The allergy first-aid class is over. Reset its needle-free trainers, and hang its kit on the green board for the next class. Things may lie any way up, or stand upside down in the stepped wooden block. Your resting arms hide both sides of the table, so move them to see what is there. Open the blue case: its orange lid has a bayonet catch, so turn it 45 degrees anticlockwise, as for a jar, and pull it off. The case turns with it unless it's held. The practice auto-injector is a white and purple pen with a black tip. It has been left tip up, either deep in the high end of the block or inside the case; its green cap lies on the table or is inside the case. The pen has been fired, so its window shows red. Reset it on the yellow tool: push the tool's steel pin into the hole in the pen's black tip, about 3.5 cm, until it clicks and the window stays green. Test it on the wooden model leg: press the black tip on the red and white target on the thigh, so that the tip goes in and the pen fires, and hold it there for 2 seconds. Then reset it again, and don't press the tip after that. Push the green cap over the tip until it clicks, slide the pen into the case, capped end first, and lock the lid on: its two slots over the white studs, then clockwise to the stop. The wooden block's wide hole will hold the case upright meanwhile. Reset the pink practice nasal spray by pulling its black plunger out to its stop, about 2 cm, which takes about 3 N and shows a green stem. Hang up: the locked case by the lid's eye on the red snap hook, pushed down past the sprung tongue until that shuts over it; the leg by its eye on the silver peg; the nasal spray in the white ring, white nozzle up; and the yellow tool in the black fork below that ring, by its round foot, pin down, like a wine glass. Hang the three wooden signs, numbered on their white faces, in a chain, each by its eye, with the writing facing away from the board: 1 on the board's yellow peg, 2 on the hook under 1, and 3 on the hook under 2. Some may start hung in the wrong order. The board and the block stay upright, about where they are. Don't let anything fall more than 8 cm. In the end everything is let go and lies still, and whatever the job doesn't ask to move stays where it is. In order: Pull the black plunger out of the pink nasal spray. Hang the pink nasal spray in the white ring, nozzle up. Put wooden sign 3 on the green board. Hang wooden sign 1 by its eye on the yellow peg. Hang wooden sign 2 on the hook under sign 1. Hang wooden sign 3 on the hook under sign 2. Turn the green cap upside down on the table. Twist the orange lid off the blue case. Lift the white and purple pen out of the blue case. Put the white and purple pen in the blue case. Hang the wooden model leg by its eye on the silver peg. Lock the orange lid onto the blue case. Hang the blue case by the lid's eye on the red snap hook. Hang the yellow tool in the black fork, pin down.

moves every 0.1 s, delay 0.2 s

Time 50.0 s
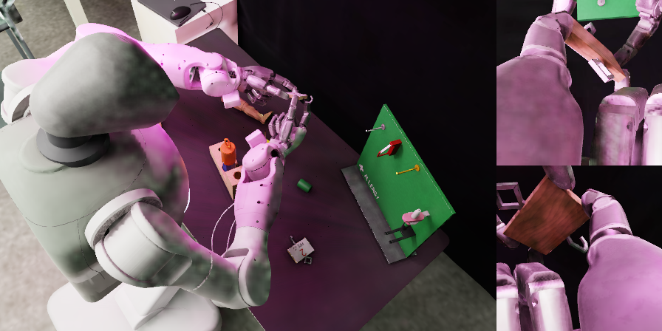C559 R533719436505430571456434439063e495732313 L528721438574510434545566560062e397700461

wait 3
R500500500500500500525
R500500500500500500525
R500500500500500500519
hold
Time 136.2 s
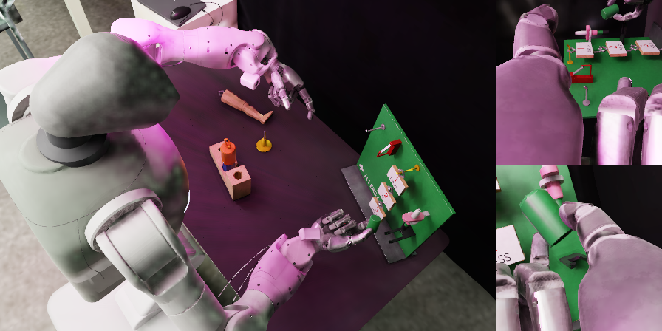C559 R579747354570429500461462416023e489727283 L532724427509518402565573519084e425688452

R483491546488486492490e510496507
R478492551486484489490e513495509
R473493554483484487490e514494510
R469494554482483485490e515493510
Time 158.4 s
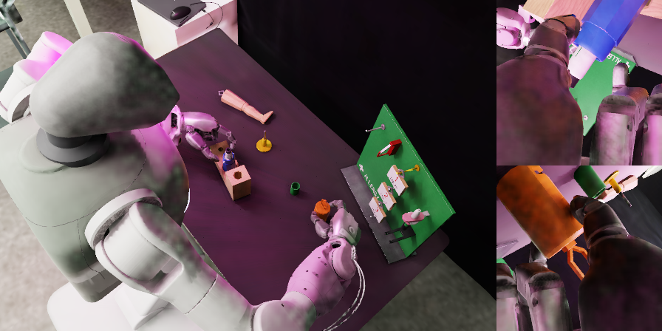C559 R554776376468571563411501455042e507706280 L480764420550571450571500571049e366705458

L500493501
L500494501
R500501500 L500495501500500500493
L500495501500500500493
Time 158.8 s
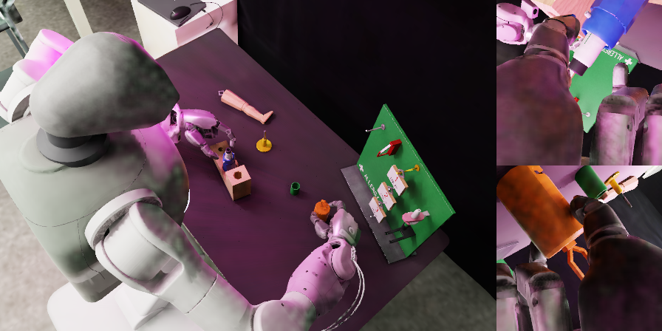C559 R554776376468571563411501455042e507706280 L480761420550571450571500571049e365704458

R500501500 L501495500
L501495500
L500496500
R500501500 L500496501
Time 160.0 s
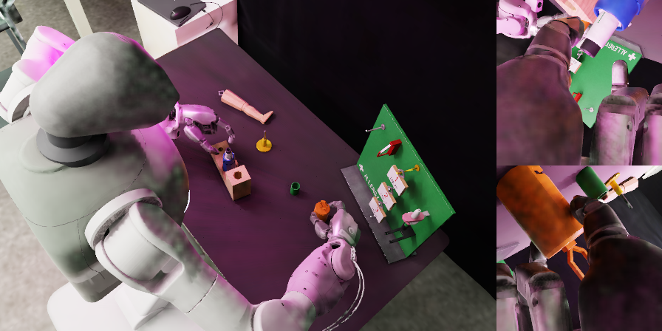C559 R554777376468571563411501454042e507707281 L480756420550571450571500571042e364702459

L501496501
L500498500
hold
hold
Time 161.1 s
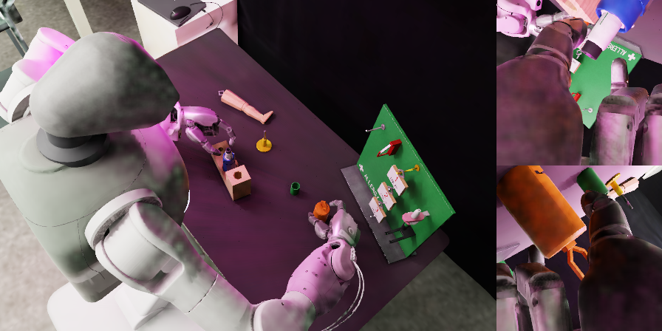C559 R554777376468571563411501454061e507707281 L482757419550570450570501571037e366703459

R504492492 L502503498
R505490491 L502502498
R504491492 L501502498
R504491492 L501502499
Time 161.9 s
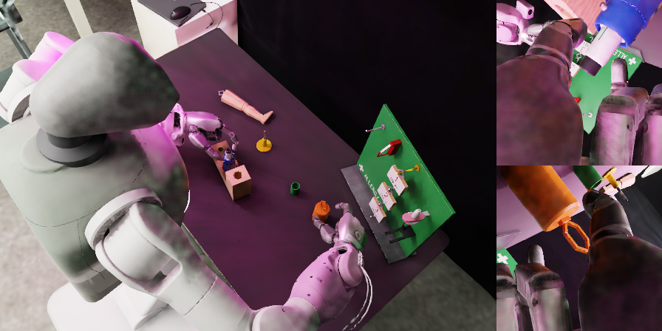C559 R557770370468571563411501454063e507702277 L484760417550570450570501571037e368706458

L500500500500500500463
L500500500500500500487
L500500500500500500487
L500500500500500500487
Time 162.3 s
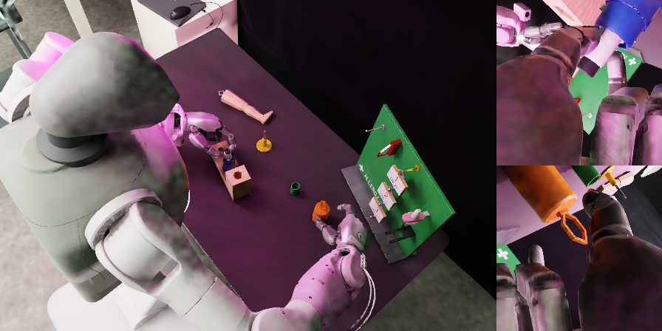C559 R558769369468571563411501454063e507701276 L484760417550570450570501571016e369706458

L500498500
L500495500
L501490500
L501487500
L500486501
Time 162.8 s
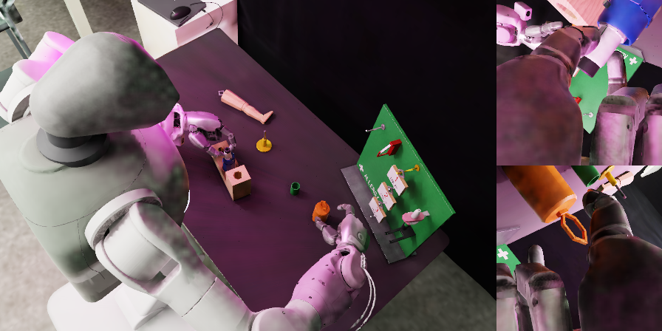C559 R558769369468571563411501454063e507701276 L484759416550570450570501571016e368706458

L500486501
L500492500
L500492500
L500488500
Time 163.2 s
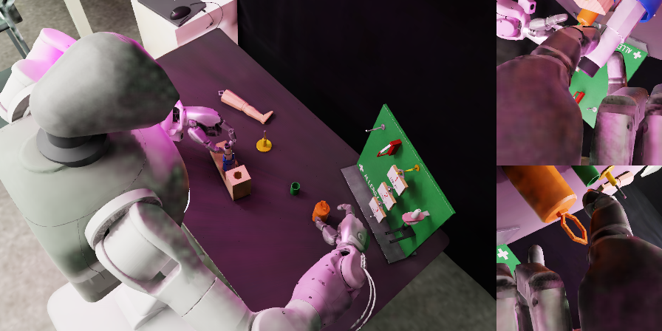C559 R558769369468571563411501454063e507701276 L484753416550570450570501571016e367703459

L500486501
L500486501
L500488501
L500488500
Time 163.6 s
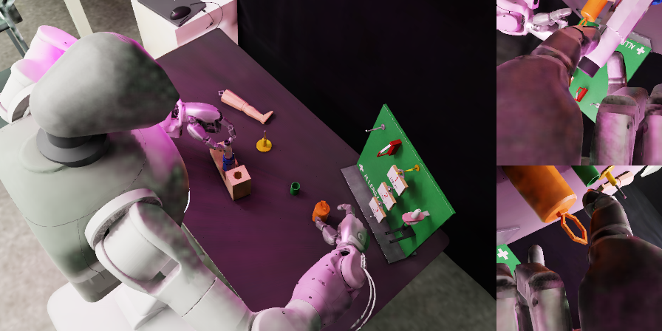C559 R558769369468571563411501454063e507701276 L484748416550570450570501571016e367702460

L500488500
L500489500
L500489500
L500490501
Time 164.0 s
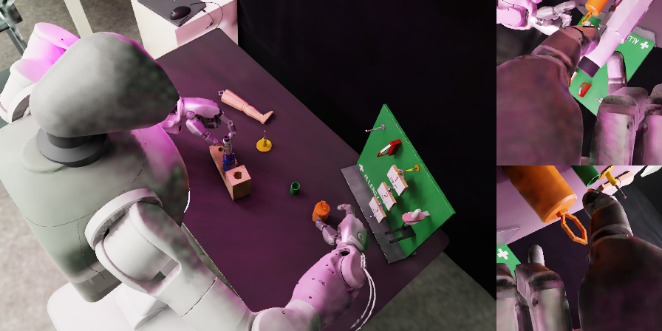C559 R558769369468571563411501454063e507701276 L484743416550570450570501571016e366700461

L500492501
L500494500
L500494500
L500493500
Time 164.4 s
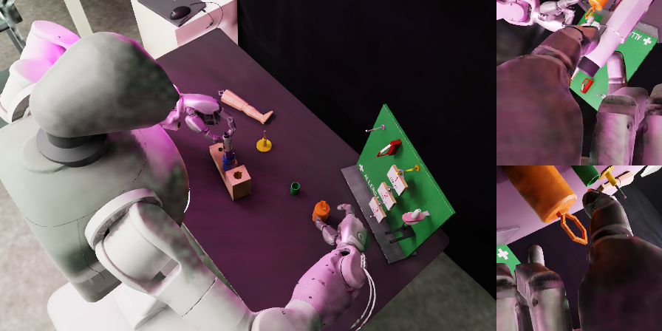C559 R558769369468571563411501454063e507701276 L484739416550570450570501571016e365698461

L500494500
L500495501
L500495501
L500495500
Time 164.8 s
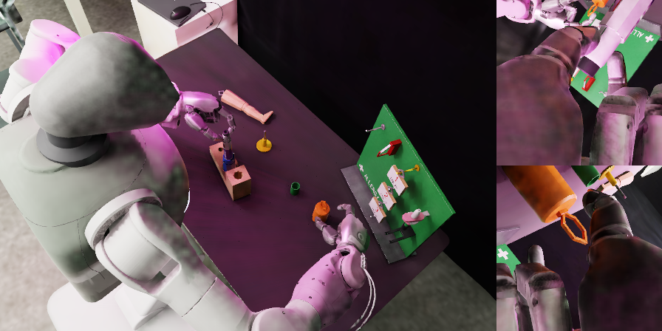C559 R558769369468571563411501454063e507701276 L484737416550570450570501571016e365698461

L500496500
L500497500
L500496500
Re497504499 L501496500
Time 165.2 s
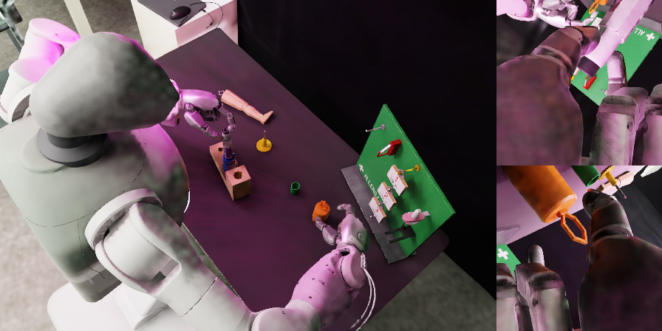C559 R558769369468571563411501454063e507701276 L484735416550570450570501571016e365697462

Re497505499 L501497500
R499502500 L500496500
L500496500
L500496500
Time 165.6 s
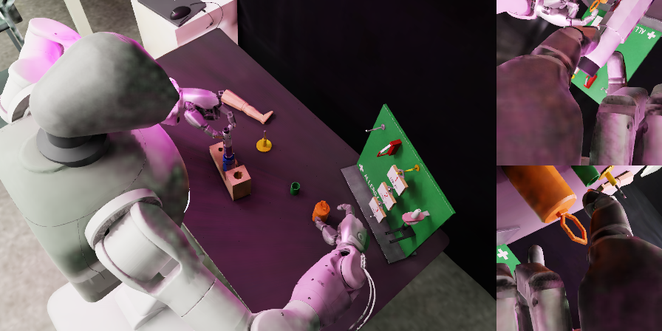C559 R558769369468571563411501454063e506702276 L484733416550570450570501571016e365697462

L500496500
L500497500
L500498500
hold
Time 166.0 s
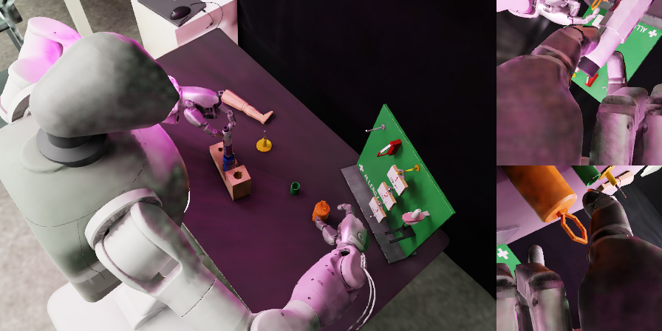C559 R558769369468571563411501454063e506702276 L484732416550570450570501571016e365696462

hold
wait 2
R500476500
R500452500
R502445498
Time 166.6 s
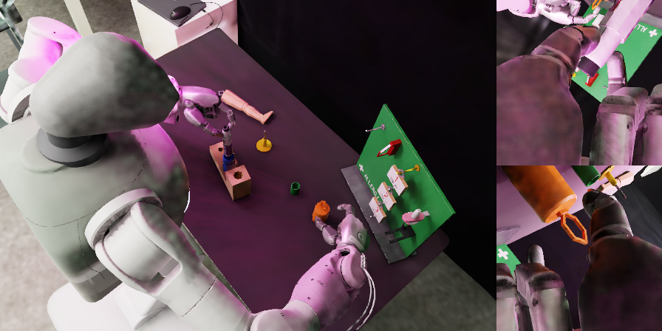C559 R557767369468571563411501454063e506700275 L484732416550570450570501571016e365696462

R501446498
R501470499
R501494499
hold
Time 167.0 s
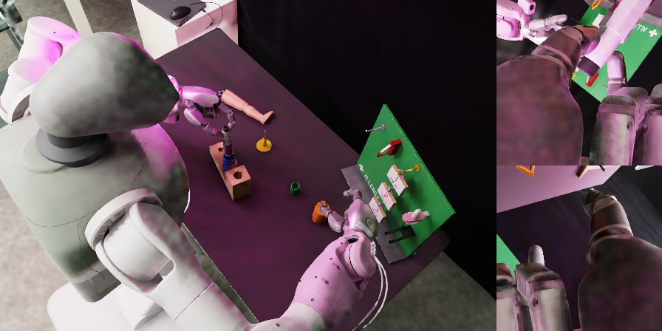C559 R558746369468571563411501454063e505689268 L484732416550570450570501571016e365696462

hold
L502499501e501501500
L510498503497502499490e505506499
L520497506493503497490e509514497
L527494510489504495490e513521494
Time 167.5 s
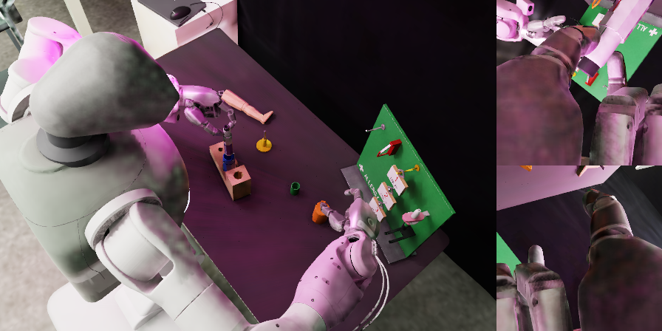C559 R558745369468571563411501454063e505689268 L485731417550570449570501571016e366697462

L532489514484504493490e515526491
L533483520480503491490e516530487
L530479528476501488490e516532483
L525477539472499485490e514533479
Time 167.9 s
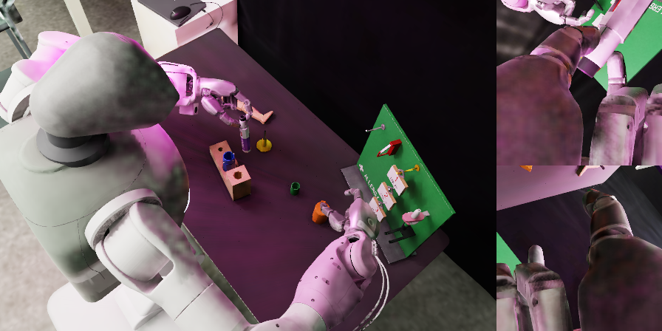C559 R558745369468571563411501454063e505689268 L497727423553553434575508566015e371706458

L516479549470497483490e513533476
L504483557470494481490e510531473
L492490561471491481490e507528472
L483499561474489482490e505524474
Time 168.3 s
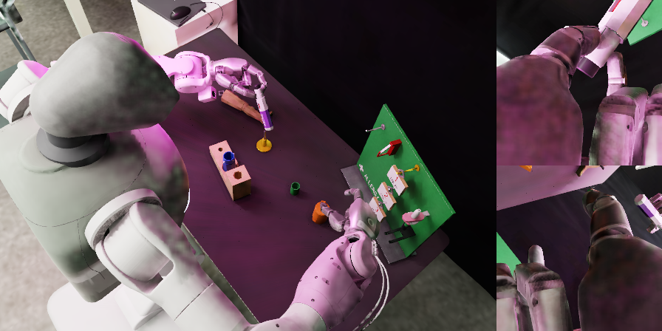C559 R558745369468571563411501454063e505689268 L506717443563507422576517563015e377720450

L478506554478489484490e504519477
L478509541484491488490e502514482
L486507523491495493490e501508489
L495503507497498497490e501503496
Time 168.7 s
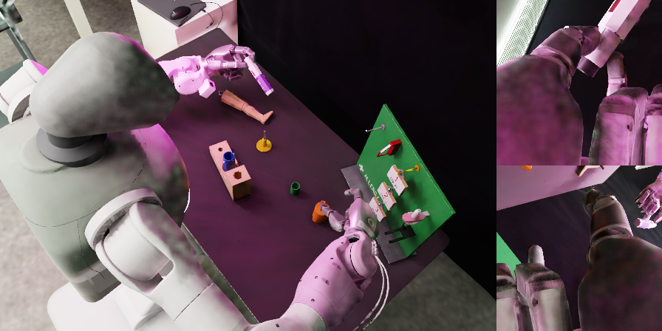C559 R558745369468571563411501454063e505689268 L498716468569463438571521567015e379729439

hold
hold
hold
hold
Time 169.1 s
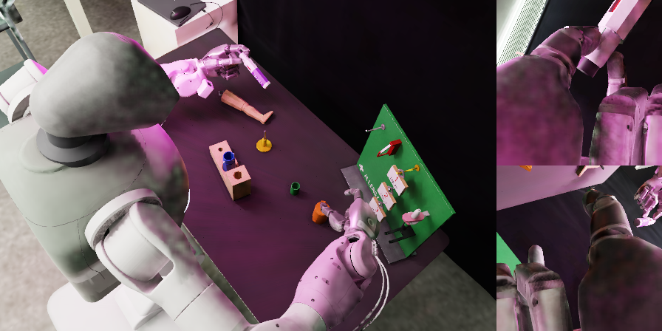C559 R558745369468571563411501454063e505689269 L496718472570457443570522568015e379731437

R499500505502500501500e501503502
R495500520506499504500e504512509
R489500539511498507500e507522518
R482497555516498509500e510529527
R476493568519497511500e511533537
R469488578520495512500e511533547
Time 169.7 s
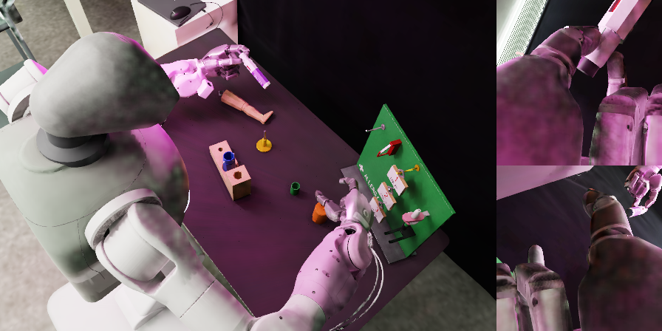C559 R553745384461556573412500453063e508697277 L496718472570457443570522568015e379731437

R463481583520493512500e510530554
R458475583518492512500e508524558
R454471578516491511500e505518558
R454470569514492509500e502512555
